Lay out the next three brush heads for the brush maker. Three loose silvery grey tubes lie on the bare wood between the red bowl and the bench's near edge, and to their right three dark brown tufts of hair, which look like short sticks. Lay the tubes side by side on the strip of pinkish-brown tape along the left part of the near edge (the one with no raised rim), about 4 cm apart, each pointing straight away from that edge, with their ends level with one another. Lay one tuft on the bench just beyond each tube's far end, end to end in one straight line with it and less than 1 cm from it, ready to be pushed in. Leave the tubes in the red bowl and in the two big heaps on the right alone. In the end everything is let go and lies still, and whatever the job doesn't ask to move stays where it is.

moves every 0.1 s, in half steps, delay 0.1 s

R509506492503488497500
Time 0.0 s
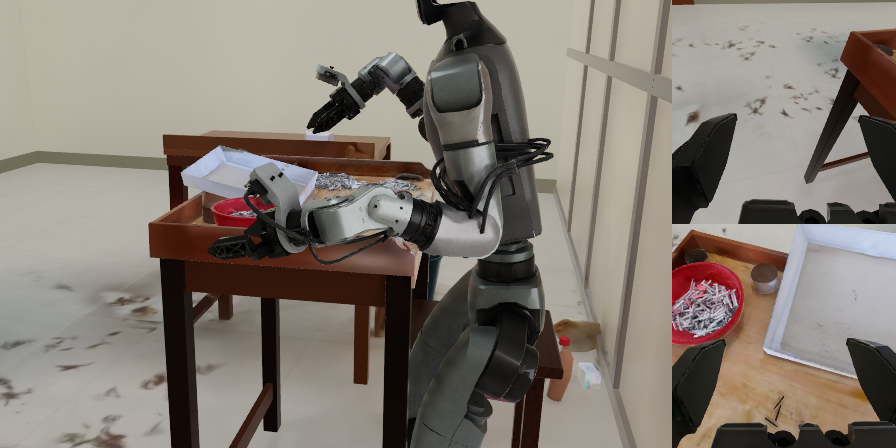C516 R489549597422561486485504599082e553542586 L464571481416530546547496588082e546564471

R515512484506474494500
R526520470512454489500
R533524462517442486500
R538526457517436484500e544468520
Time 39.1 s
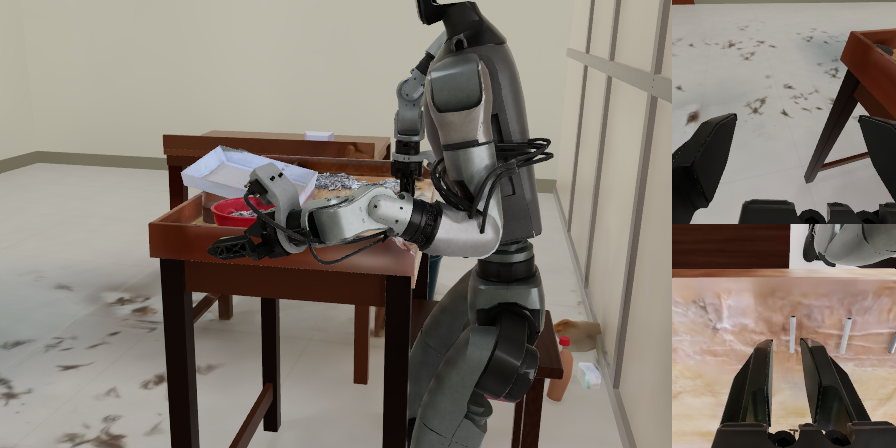C516 R537587591502600500476501403017e561503593 L464571481416530546547496588082e546564471

R458482500498568499500
R453486498496576501500
R451488497496578501500
R448490500499578504500
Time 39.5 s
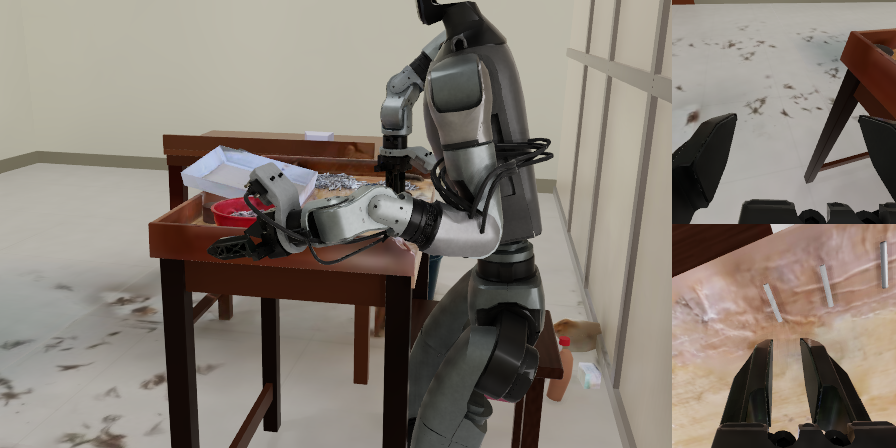C516 R531585591503600499442501419017e559505594 L464571481416530546547496588082e546564471

R444490497499578504500
R446492500499580504495
R444492499499580504495
R445494502499580504500
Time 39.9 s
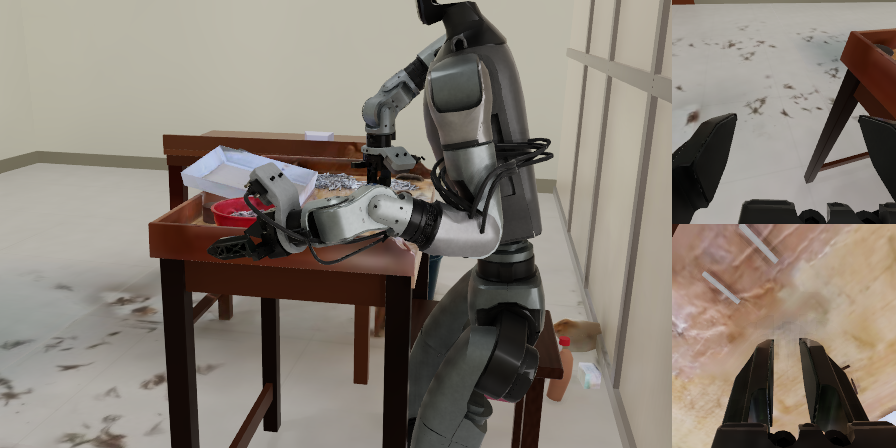C516 R522585591502600498412501453014e557509594 L464571481416530546547496588082e546564471

R442494503499578504500
R444496504499578504500
R444496506501580504500
R450498505501574504500
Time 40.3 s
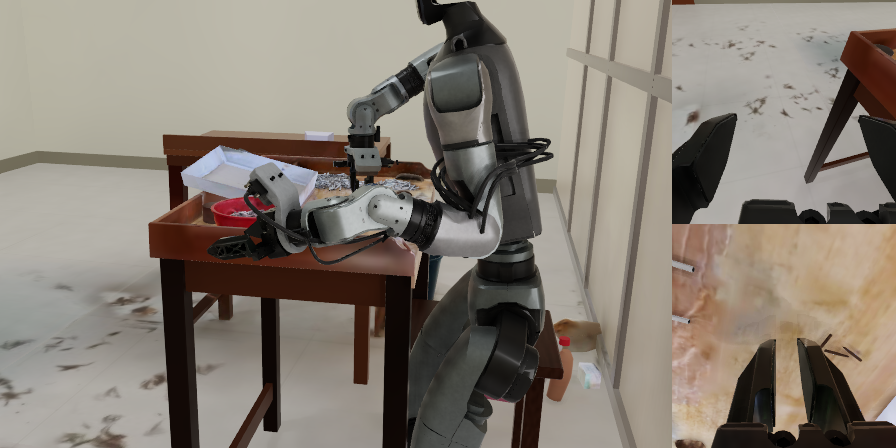C516 R514585591501600498400501497013e554514595 L464571481416530546547496588082e546564471

R454498507501566504500e475542494
R464502508501550503500e481536494
R469502507503536505500
R478496510505520506500
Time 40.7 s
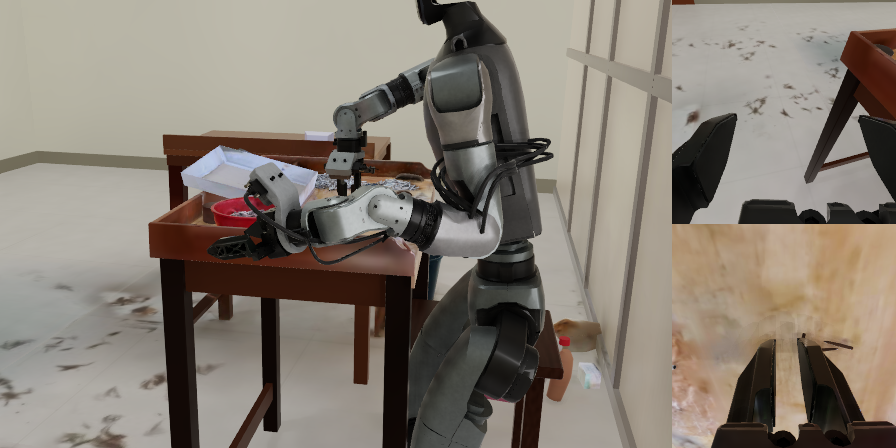C516 R508587591501600497406502533013e550521594 L464571481416530546547496588082e546564471

R483492507503508505500
R484490503502502507500
R483490501500500506500
R484490499
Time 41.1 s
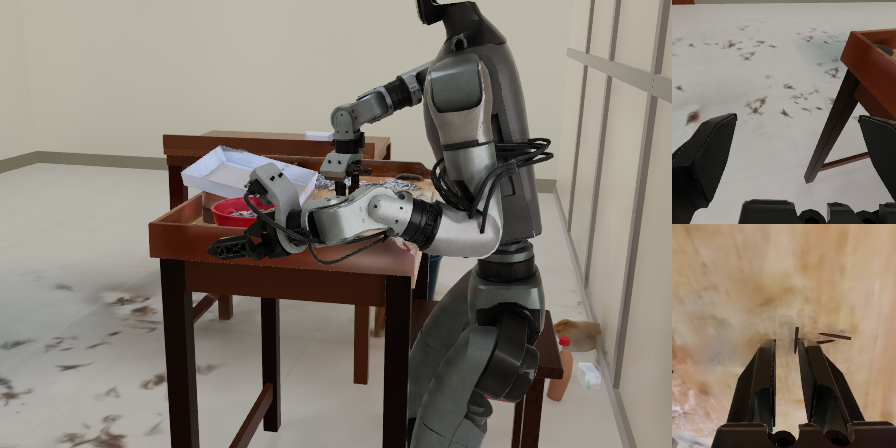C516 R508588592501600499408502539013e549522594 L464571481416530546547496588082e546564471

R485490500
R485490500
R486490498
R488492498
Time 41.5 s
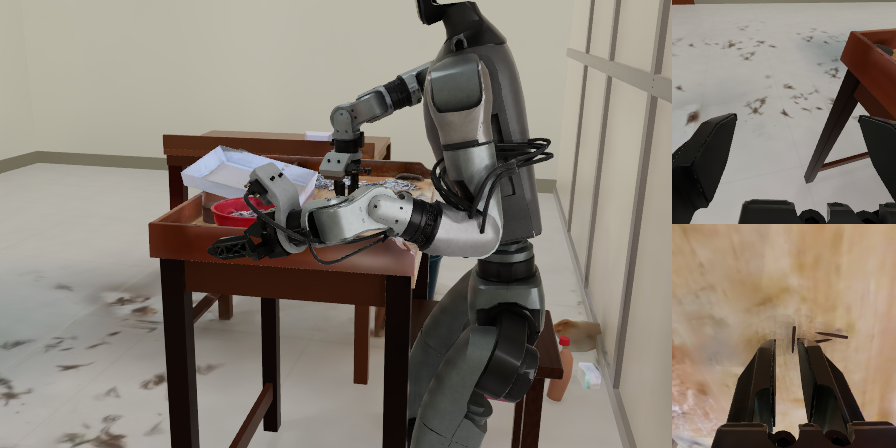C516 R507587593500600499408501540013e548522594 L464571481416530546547496588082e546564471

R490494499
R490494499
R490494499
R490494499
R490494499
R490494499
R490494499
R490494499
R490494499
R490494499
R490502499
R489510501499502502500
R489516501
R493516502
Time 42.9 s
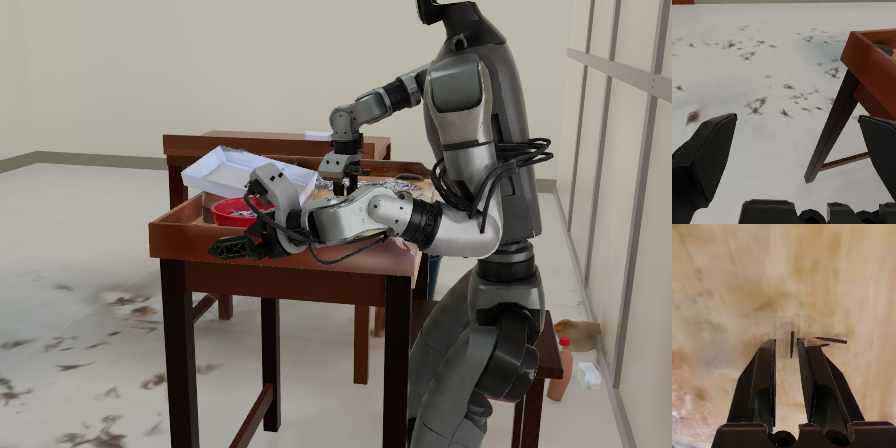C516 R507589592501600498408501540013e548523593 L464571481416530546547496588082e546564471

R495512503
R497512501
R501510498
R501508496500498500500
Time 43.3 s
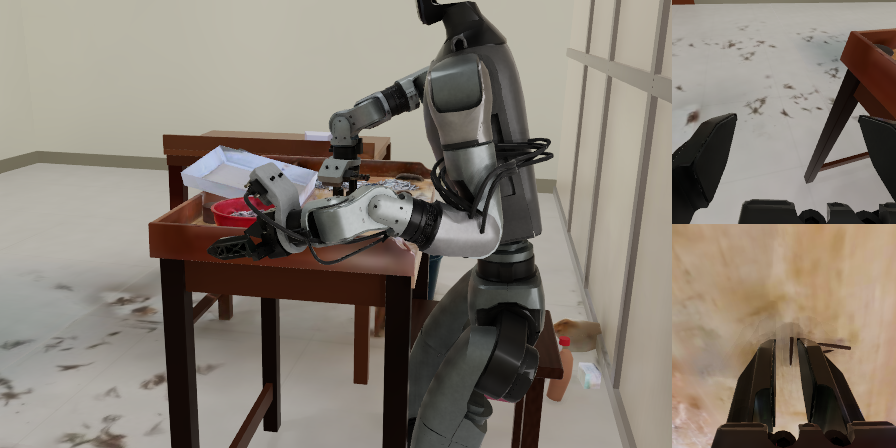C516 R506591592500600498409501541013e548524593 L464571481416530546547496588082e546564471

R502510494500498500495
R503510497500498500495
R499506497500498500494
R494502498501498503495
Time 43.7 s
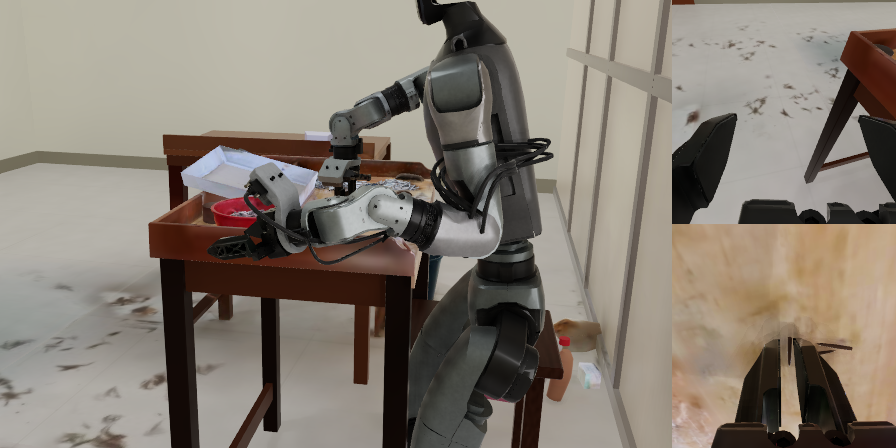C516 R507591592501600498409502540005e548524593 L464571481416530546547496588082e546564471

R496492499
R497480497
R503472490499484502500
R507468485499472502500
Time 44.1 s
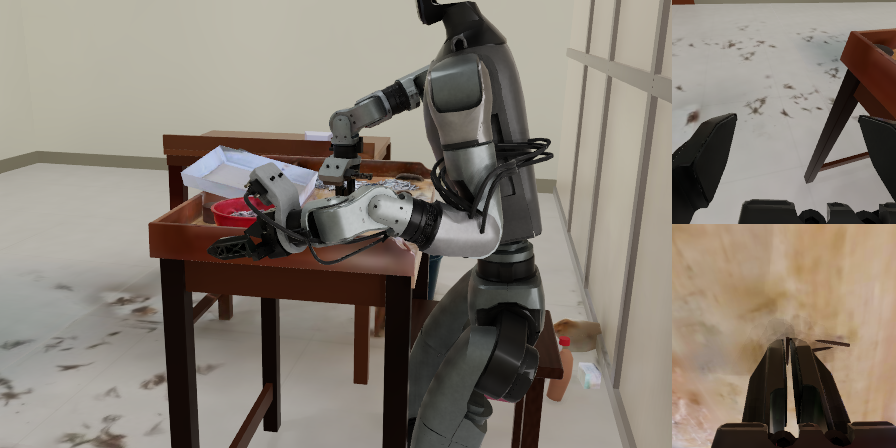C516 R507590593501600499408501539002e548523593 L464571481416530546547496588082e546564471

R514472475497448501504
R521478467497432501500
R525484466499422502500
R526488462497420501500
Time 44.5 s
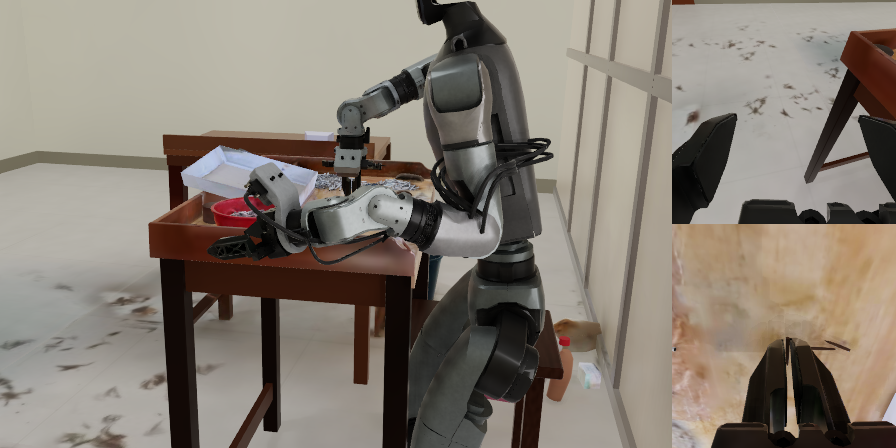C516 R510585590501600499401501511002e551518595 L464571481416530546547496588082e546564471

R526492462498420499500
R528494463500420500500
R532498466500420500500
R533500466500420500500
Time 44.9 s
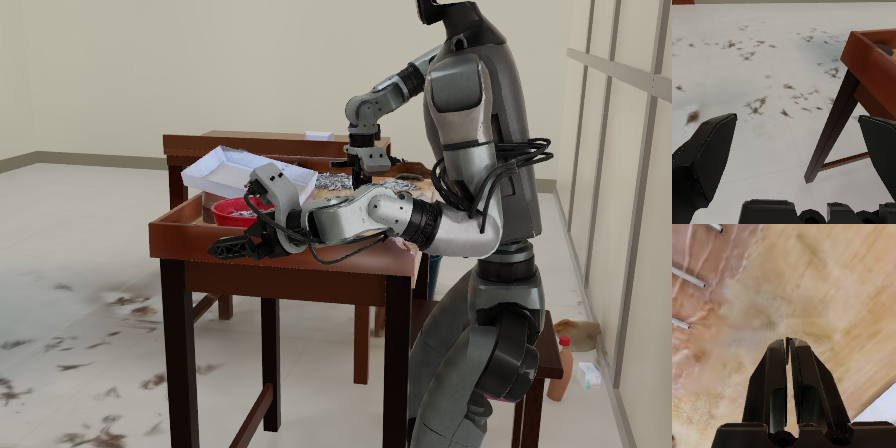C516 R515583584501600499406501465002e554514595 L464571481416530546547496588082e546564471

R533504466498420499500
R533504466498420499500
R535508469501422498500
R535510469501422498500
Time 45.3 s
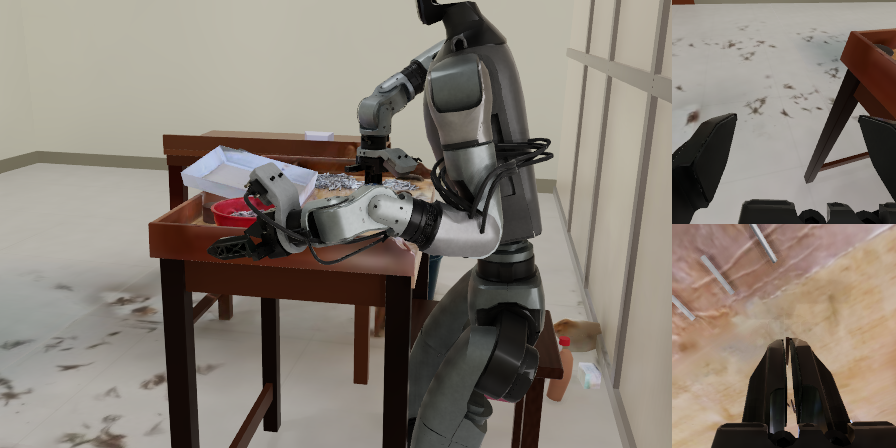C516 R520584579501600499433500426002e555512595 L464571481416530546547496588082e546564471

R532512470501428498500
R530514472501434498500
R522520477500452500500
R517524484500464500500
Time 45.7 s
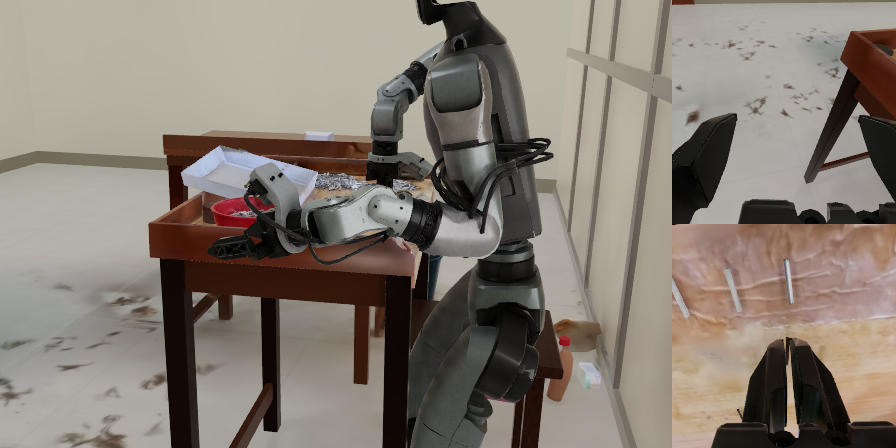C516 R525586574501600501468501405002e555513595 L464571481416530546547496588082e546564471

R511522491498480499500
R508518494499490497500e503522499
R506510495e504516499
hold
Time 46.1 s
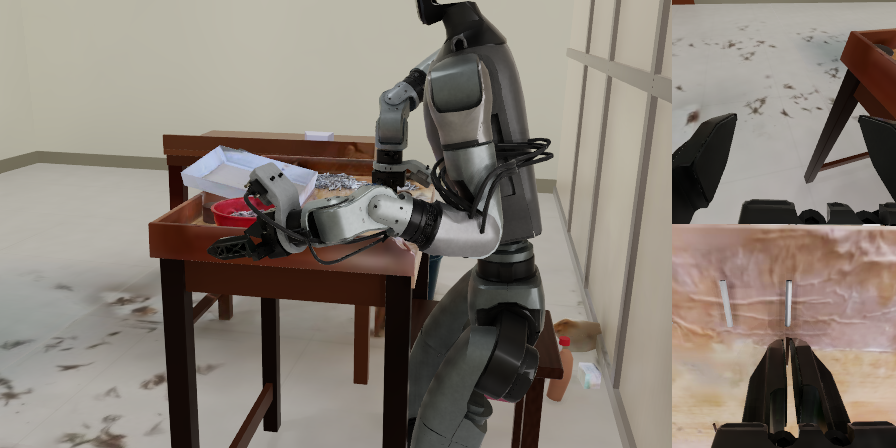C516 R527589573502600500479500402002e555516595 L464571481416530546547496588082e546564471

R496498501
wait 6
R503504499
R502506501
R501508503
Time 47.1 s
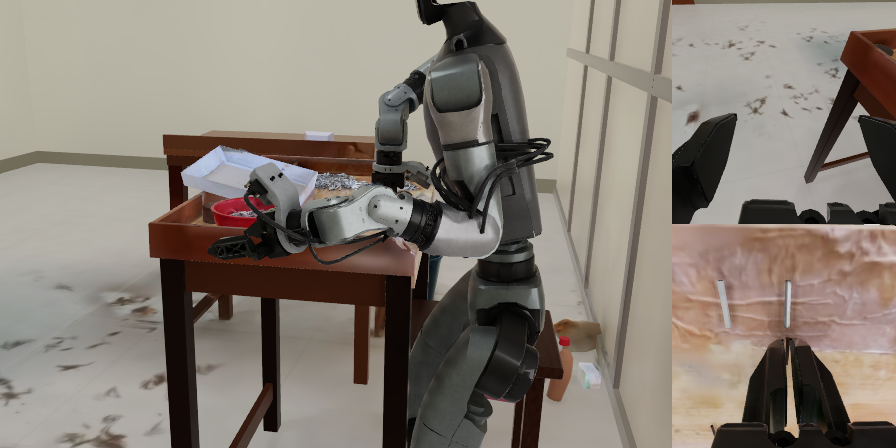C516 R527590573501600500480500402002e555517595 L464571481416530546547496588082e546564471

R499508502
R502506501
R504504499
R504502501
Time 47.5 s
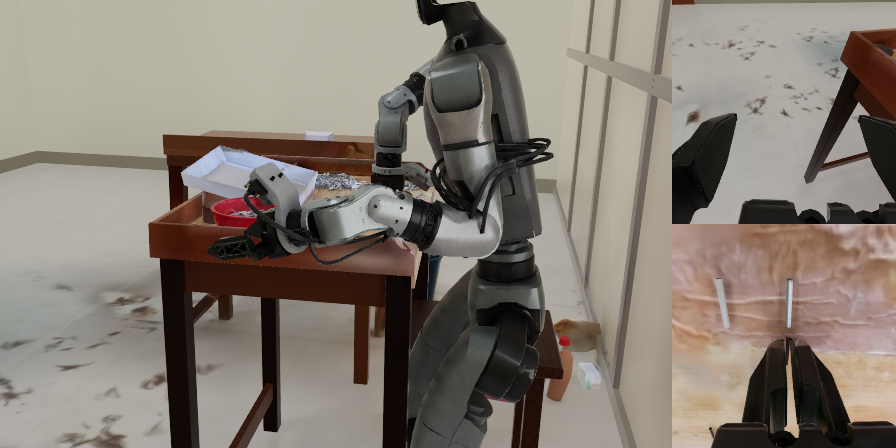C516 R527591573501600500480500402002e555518595 L464571481416530546547496588082e546564471

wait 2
R506500500
R509500499
R507500498
R504502499
hold
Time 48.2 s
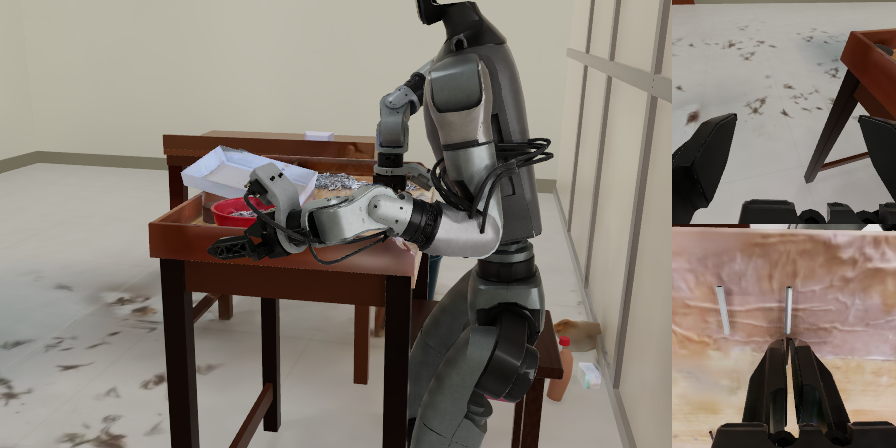C516 R528591573502600500480500402002e555517595 L464571481416530546547496588082e546564471

hold
hold
hold
R502500501
R500500500
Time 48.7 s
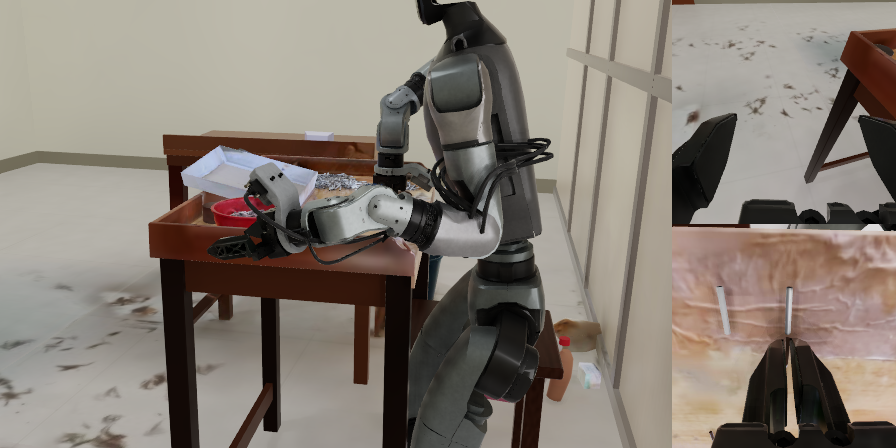C516 R528591573501600500480500402002e555517595 L464571481416530546547496588082e546564471

R500502500502500501514
R500502500502500501508
R500500500500502500511
R501500503501500498506
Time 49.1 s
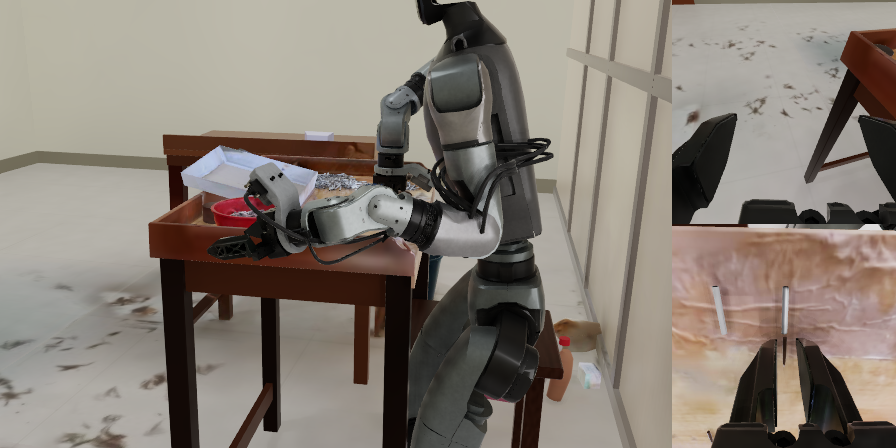C516 R527591572501600499480500402012e555517595 L464571481416530546547496588082e546564471

R501496503
R501490504
R499482502
R499476497
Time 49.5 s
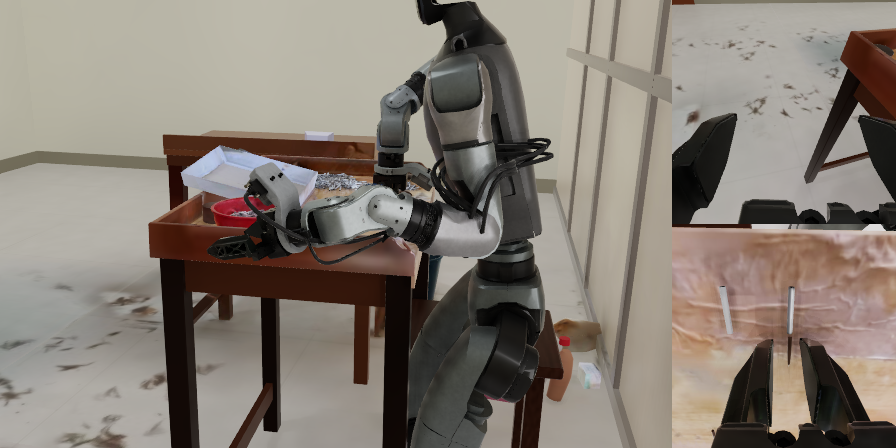C516 R528590573501600501480501402016e555517595 L464571481416530546547496588082e546564471

R482470511
R468470523
R446474546
R435480561498502499500
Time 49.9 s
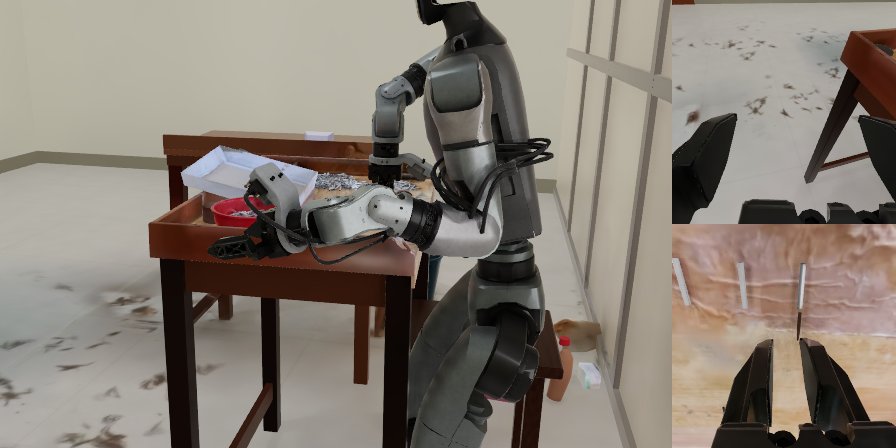C516 R524586576501600501481501402016e554514595 L464571481416530546547496588082e546564471

R428488570
R429492579
R437498575502504501500
R444500573
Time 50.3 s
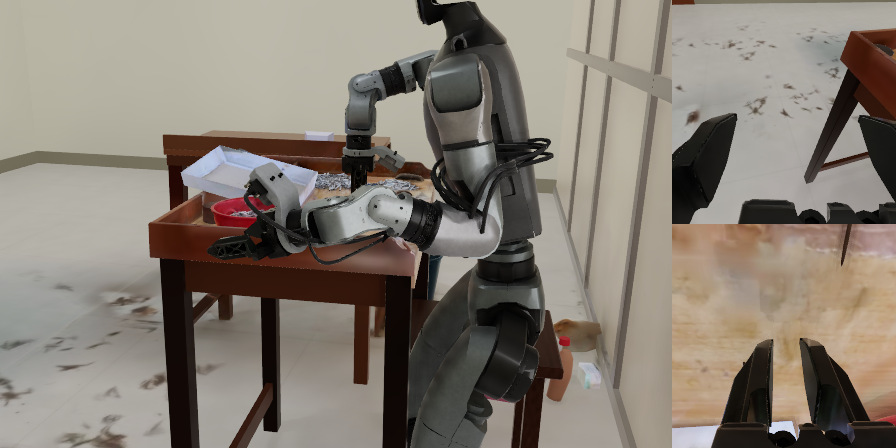C516 R512585586501600499481499402016e546517594 L464571481416530546547496588082e546564471

R459506556
R469510545
R487508527
R491500516
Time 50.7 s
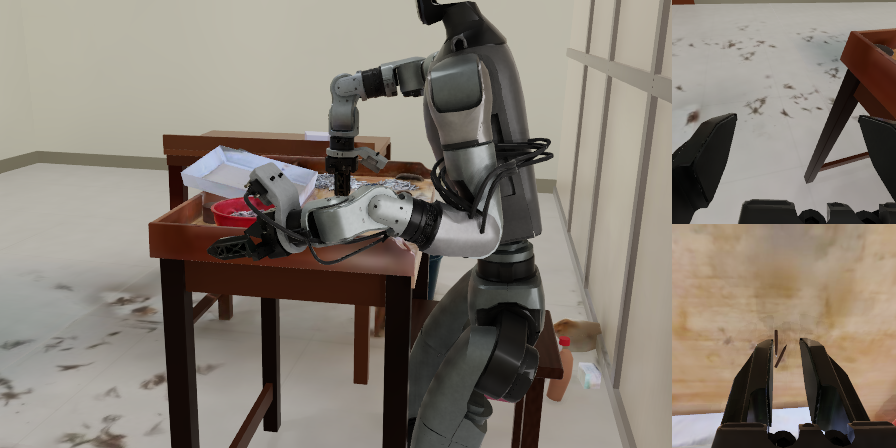C516 R505587594501600499480499402016e539520592 L464571481416530546547496588082e546564471

R492494506
R491492501
R490492499
R490492499
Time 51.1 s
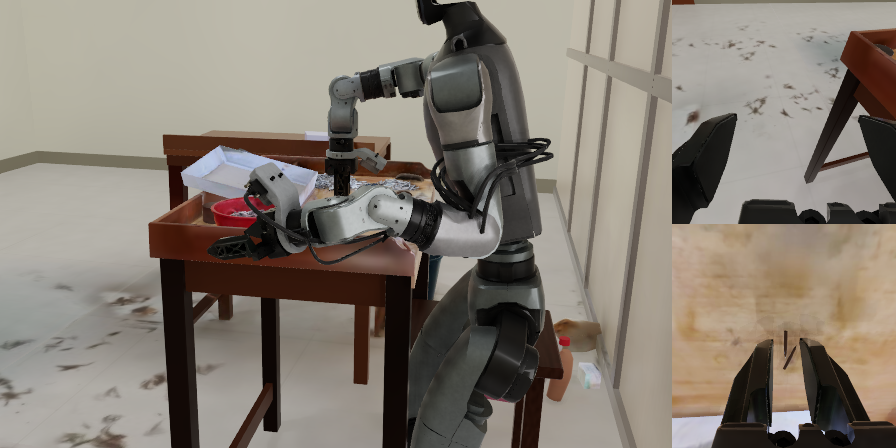C516 R505587596502600500479500402016e538520591 L464571481416530546547496588082e546564471

R489492501
R490494499
R491494501
R492494500
R492494500
R492494500
R492494500
R493502502499498502500
R495512503
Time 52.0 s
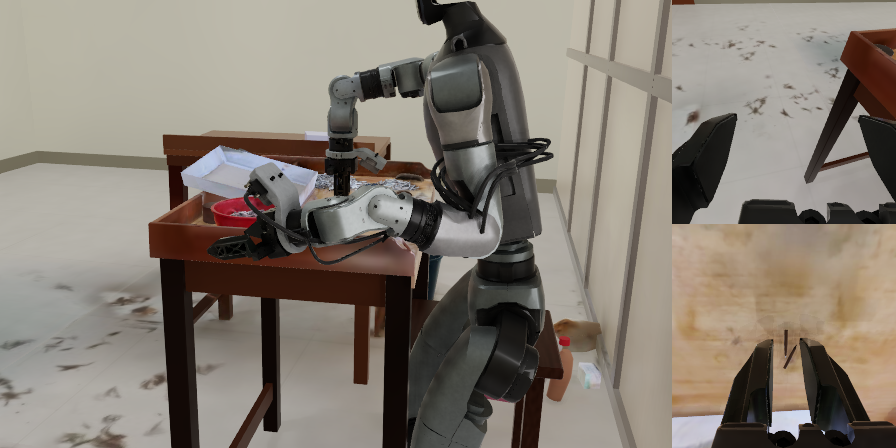C516 R505587596502600500480500402016e538521591 L464571481416530546547496588082e546564471

R496516505
R494516505
R495512503502500501500
R496512501
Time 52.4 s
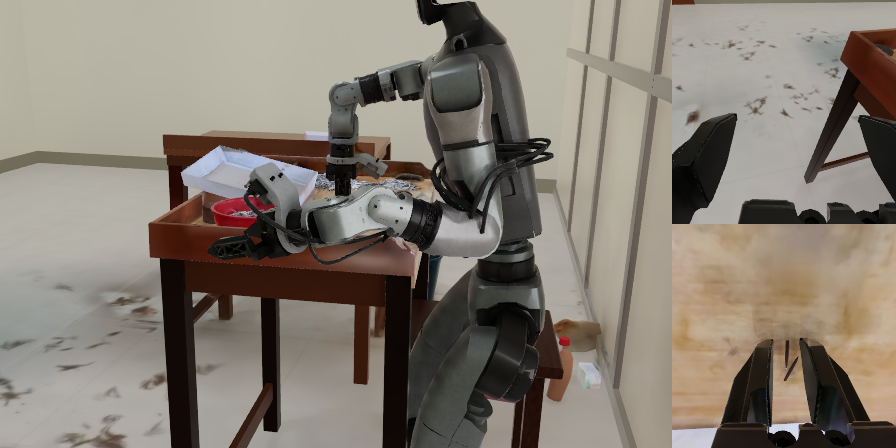C516 R505590596502600499481500402016e538522591 L464571481416530546547496588082e546564471

R497508501501500498494
R498510499501500498494
R499510497500498500492
R499510496500498500493
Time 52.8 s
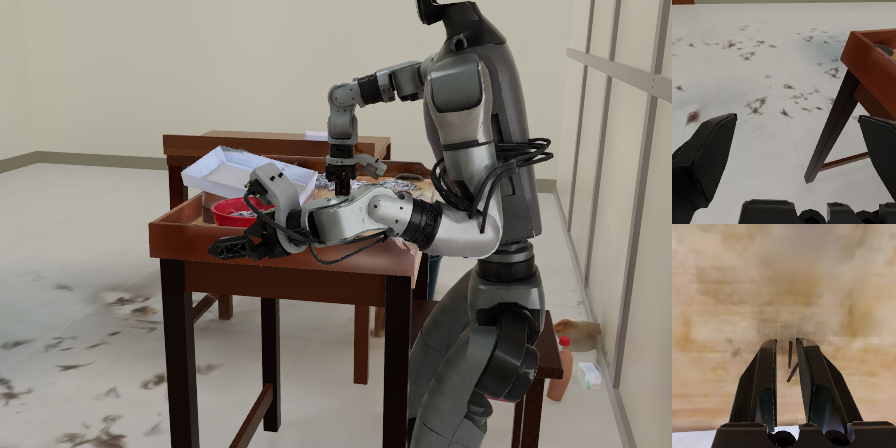C516 R506591597503600500480500402009e537522591 L464571481416530546547496588082e546564471

R496506492499498502495
R494504492
R493492489
R494480492
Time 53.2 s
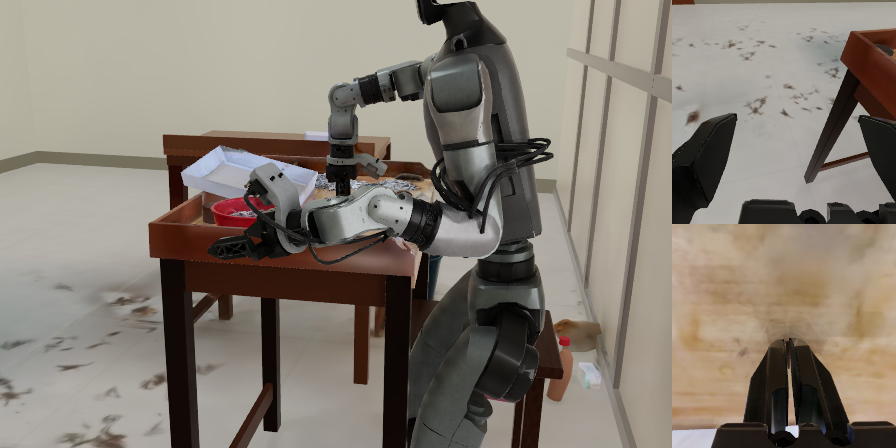C516 R506591597503600501480502402002e538521591 L464571481416530546547496588082e546564471

R515466478
R536454473e546458521
R560460448496500505500e573450523
R576476430494498505500
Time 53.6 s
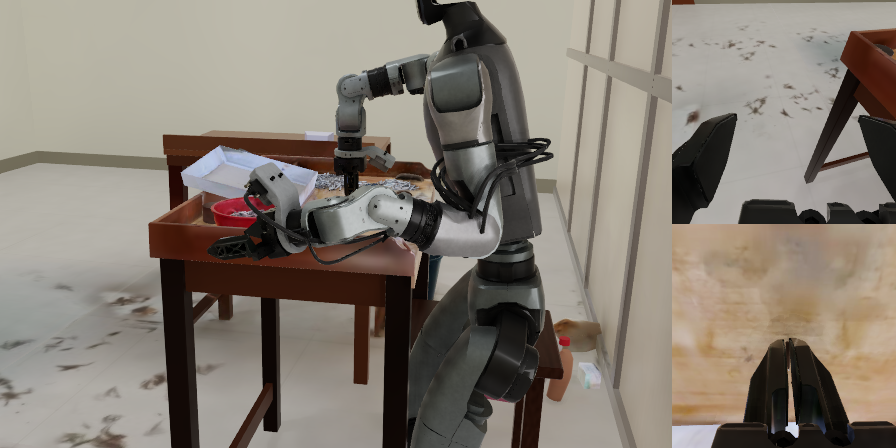C516 R511586596504600503480503402002e544518593 L464571481416530546547496588082e546564471

R581494421492498504500
R560498429493498508500
R538516447495498509500
R525530462498498508500
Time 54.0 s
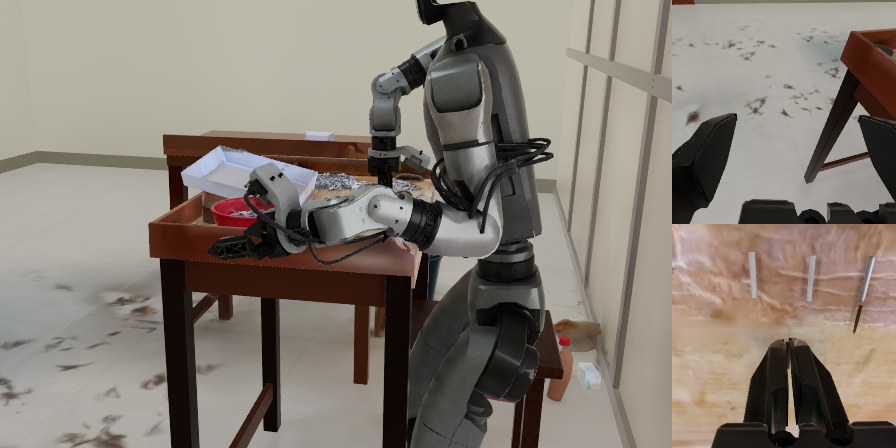C516 R527585586504600501480501402001e556510595 L464571481416530546547496588082e546564471

R508526481500498506500
R499516496
R494506500
hold
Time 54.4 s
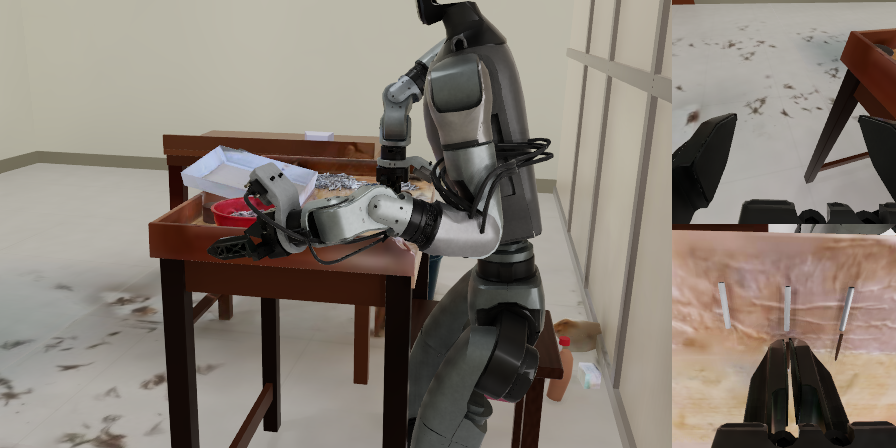C516 R530589582501600500480500402001e557510595 L464571481416530546547496588082e546564471

hold
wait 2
R501504504
R501508504
R501508503
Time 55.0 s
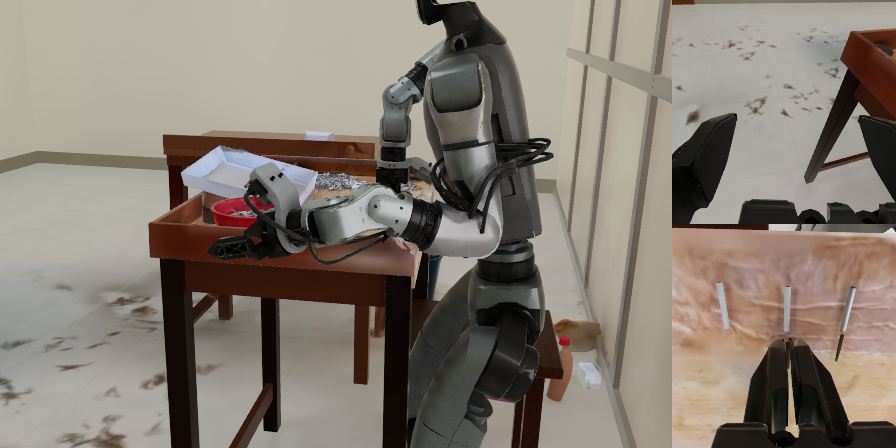C516 R530590582501600500480500402001e557511595 L464571481416530546547496588082e546564471

R499506502
hold
hold
hold
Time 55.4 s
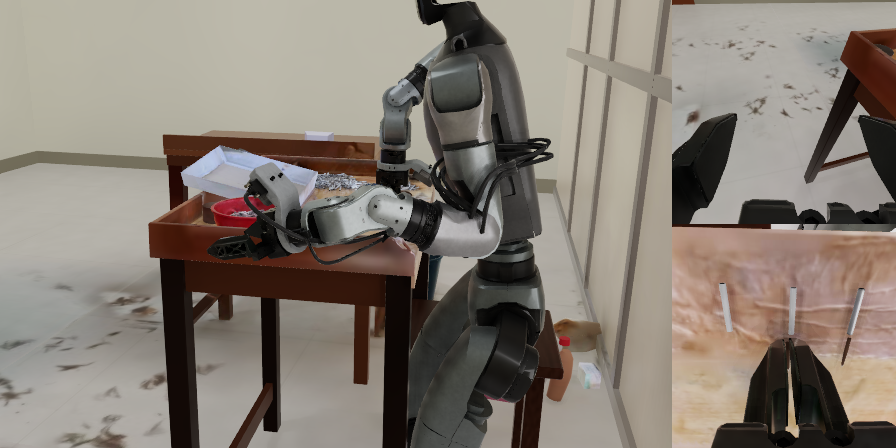C516 R530591583501600501480501402001e557512595 L464571481416530546547496588082e546564471

hold
R501500496
R502500494
R499500496
R499502496
hold
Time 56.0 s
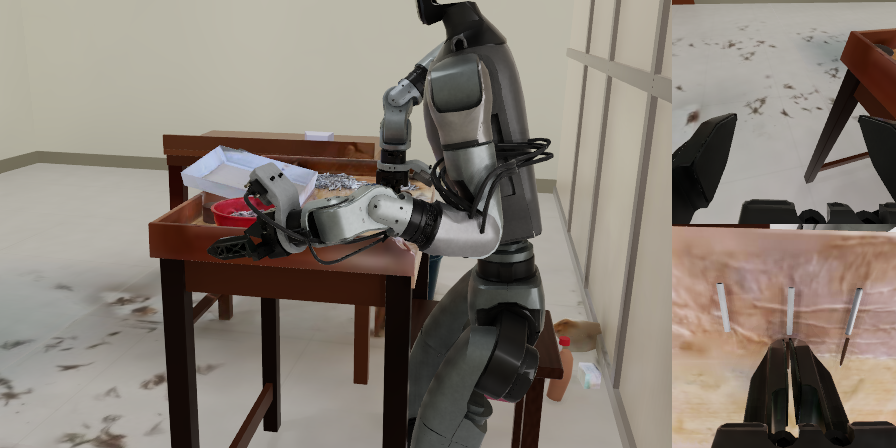C516 R530591582501600500481501402001e557512595 L464571481416530546547496588082e546564471

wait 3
R501500498500500500509
R501502498500500500509
R501500498500500500514
R501500498501500498509
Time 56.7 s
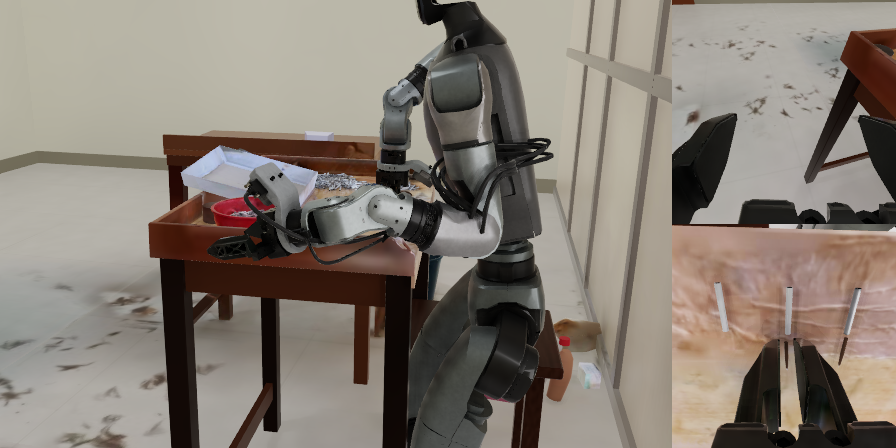C516 R529591582501600500481500402010e557512595 L464571481416530546547496588082e546564471

R503496499501500498505
R502490501
R501482498
R501476498
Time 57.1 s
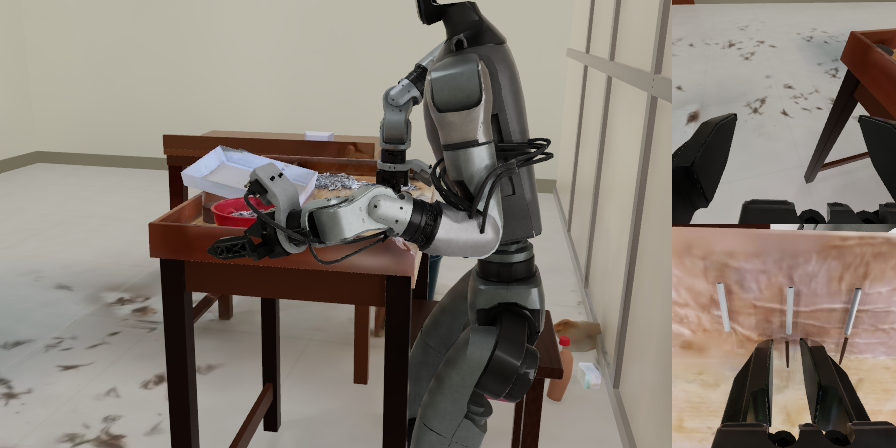C516 R530590582501600501481501402016e557511595 L464571481416530546547496588082e546564471

R477470506499508502500
R460468515499514502500
R433474527498524499500
R417480537498530499500
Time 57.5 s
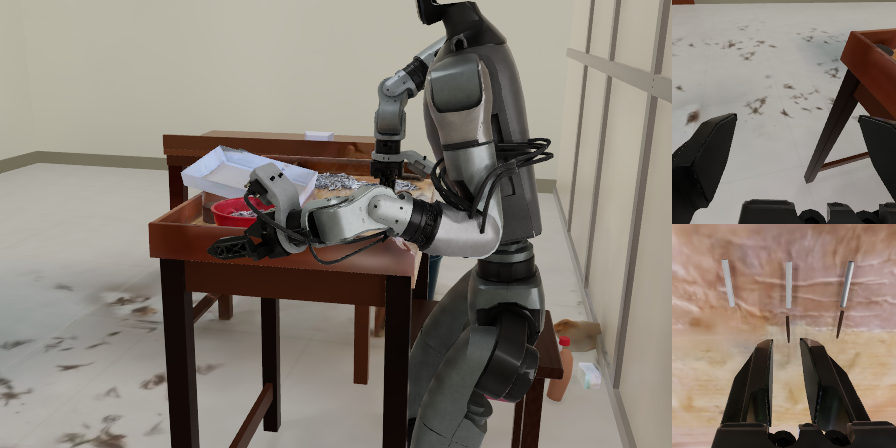C516 R525586584501600501476501403016e555510595 L464571481416530546547496588082e546564471

R409488543498534499500
R411490550501536498500
R420496548501534498500
R431500546501532498500
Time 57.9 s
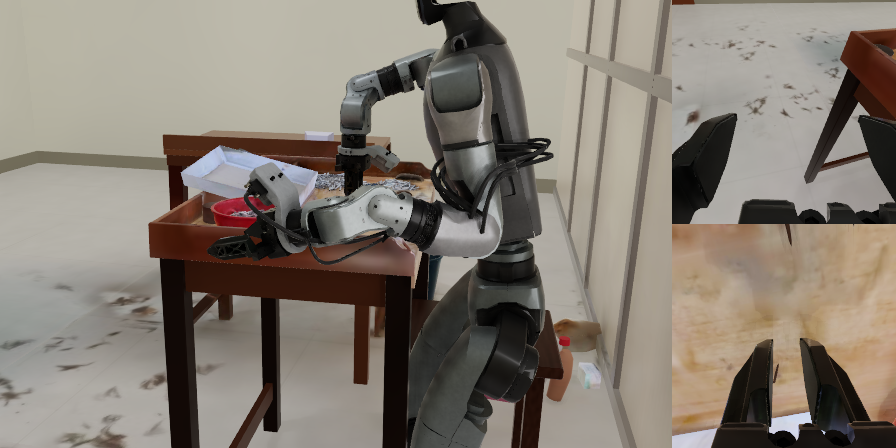C516 R508585590500600500459500409016e545517593 L464571481416530546547496588082e546564471

R451506537501524498500
R465512533503518499500
R483506522503510499500
R491498514
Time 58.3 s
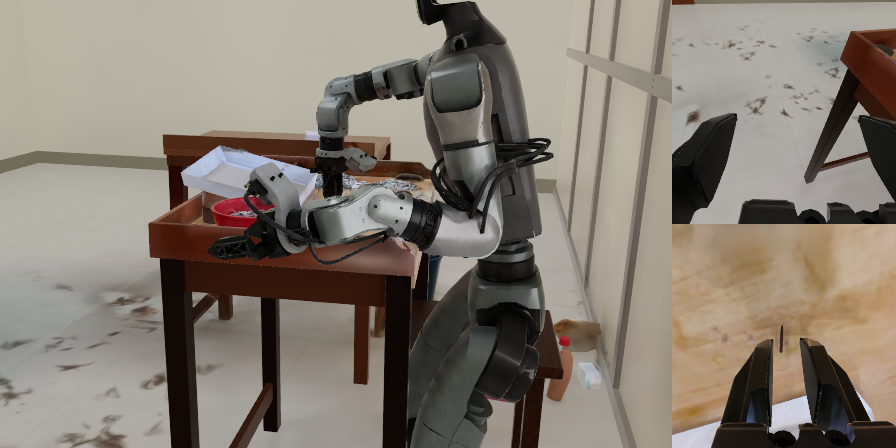C516 R500587595502600500448501415016e535521590 L464571481416530546547496588082e546564471

R494492506
R492492500
R490492497
R490492497
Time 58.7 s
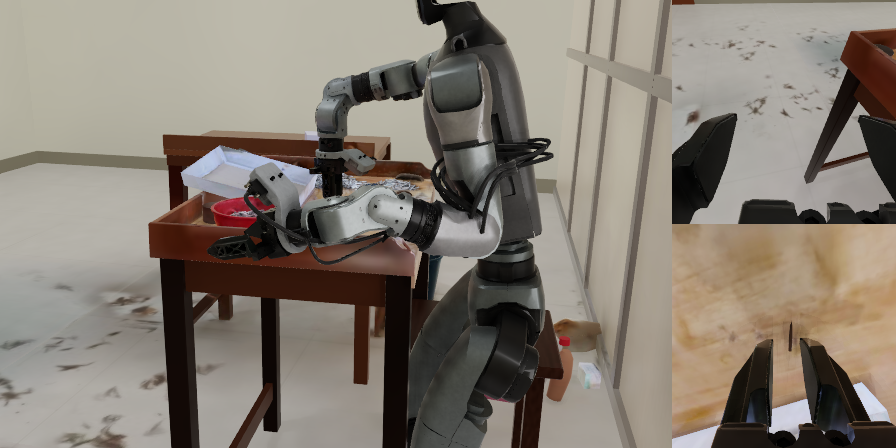C516 R500587596503600500446502416016e534521589 L464571481416530546547496588082e546564471

R492492500
R492492500
R492492500
R492492500
R492492500
R492492500
R492494500
R492496500
R496496501
hold
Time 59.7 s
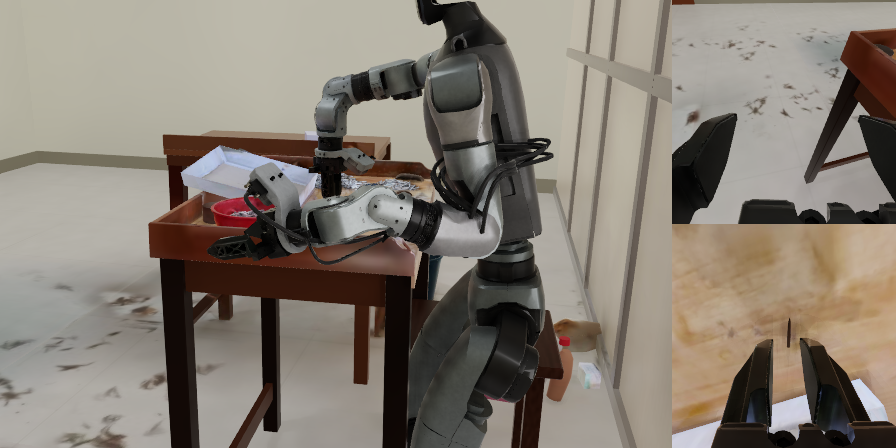C516 R500587596502600501446502416016e533521589 L464571481416530546547496588082e546564471

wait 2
R498508499
R500516500497500501500
R499520502
R503522505
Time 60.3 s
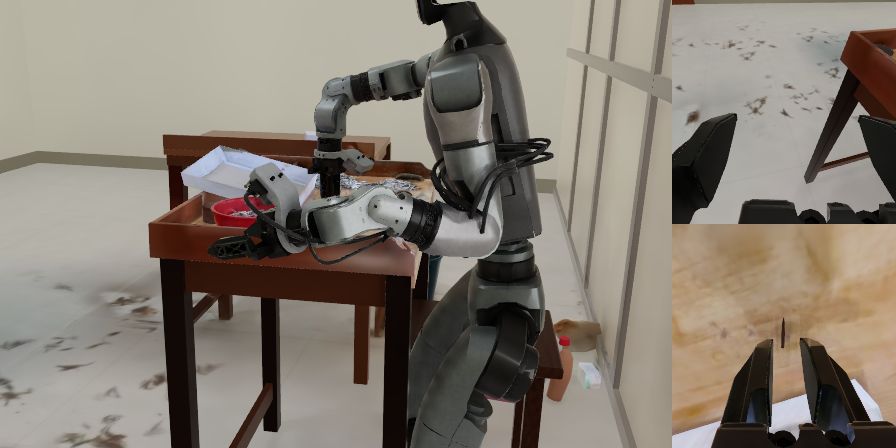C516 R499588596501600499447500415016e533522589 L464571481416530546547496588082e546564471

R506522502
R508522502
R508518500501500496494
R509512499501498496494
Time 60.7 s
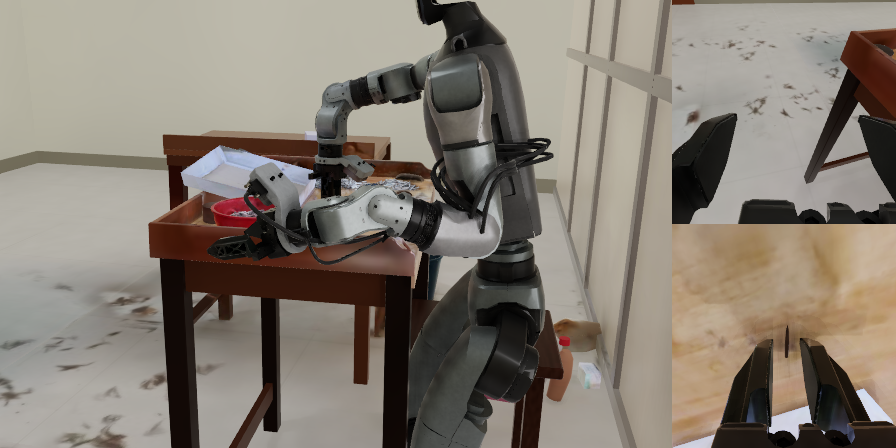C516 R499591596501600499446500416016e533523588 L464571481416530546547496588082e546564471

R507510498499500496492
R506512494499498497493
R505508497499500497495
R500504494497498501500
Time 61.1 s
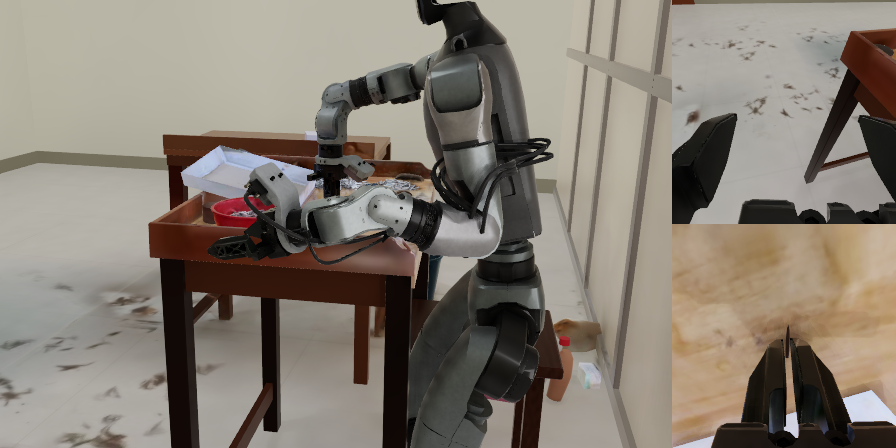C516 R500591597502600500446501416002e532523588 L464571481416530546547496588082e546564471

R500492494
R500480494
R519470493498494499500
R536464490498488499500
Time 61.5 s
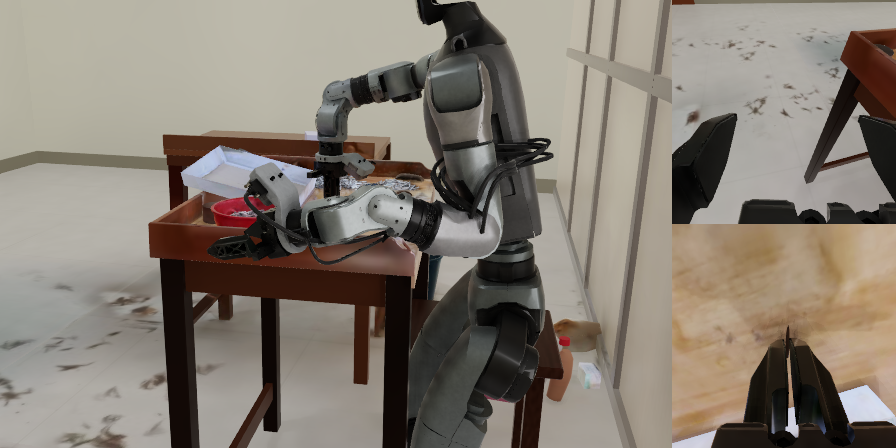C516 R500589597501600500447501415001e534521589 L464571481416530546547496588082e546564471

R562472484498476499500
R573482474497468501500
R580492472497464501500
R578496472497464503500
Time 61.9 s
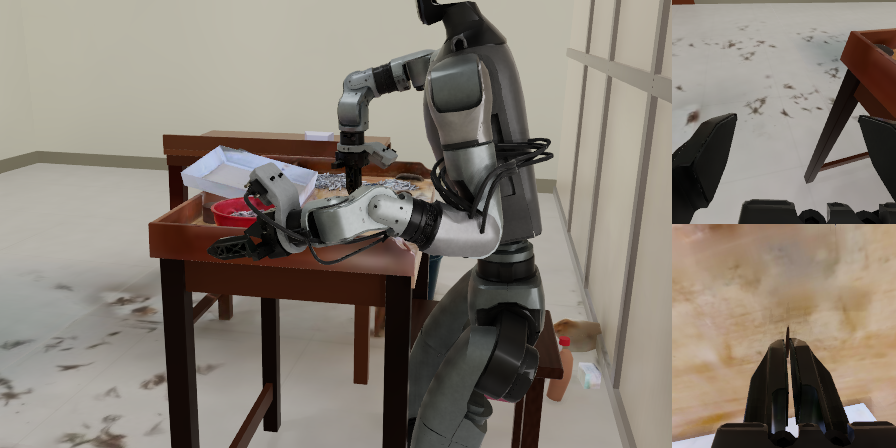C516 R513584597504600501457502410001e546516594 L464571481416530546547496588082e546564471

R570506478499466504500
R563512480499468504500
R543526484499476504500
R530534491499484504500
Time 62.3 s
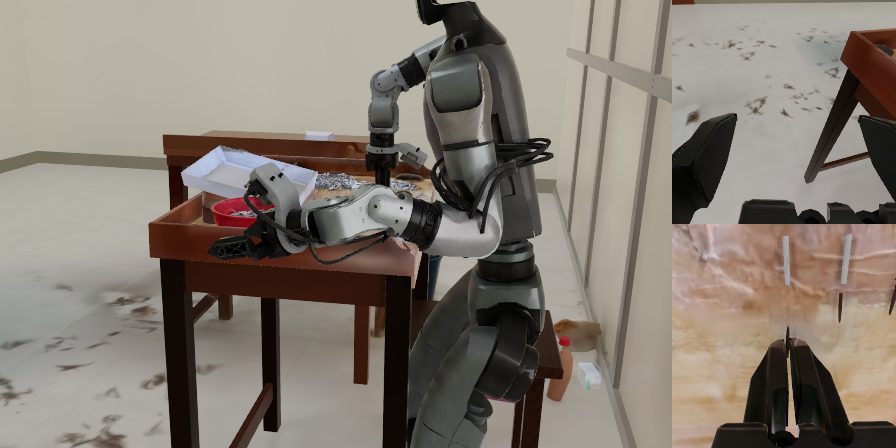C516 R527585594503600500474501403001e556509595 L464571481416530546547496588082e546564471

R514530496499492502500
R511520499
R506512500
R508508500
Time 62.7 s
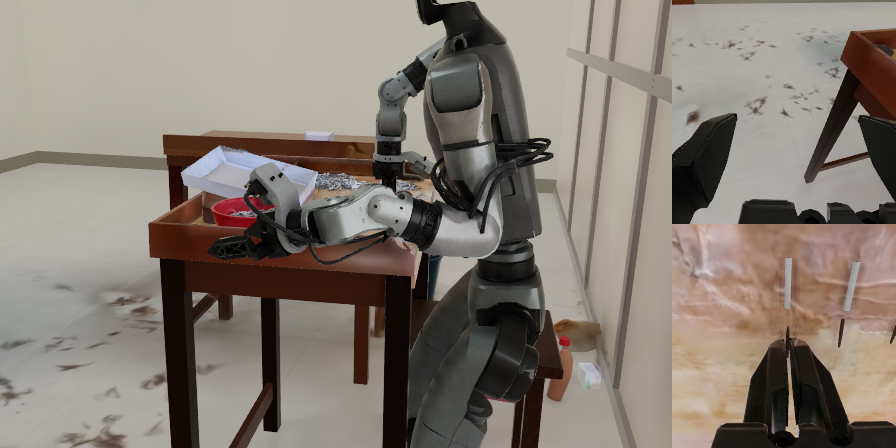C516 R528588593501600500479500402001e557510595 L464571481416530546547496588082e546564471

R509506499
R509506499
R508506500
R508506500
R508506500
R508504500
R508504500
R508504500
R508504500
R508504500
R508504500
R510508501
R510514501
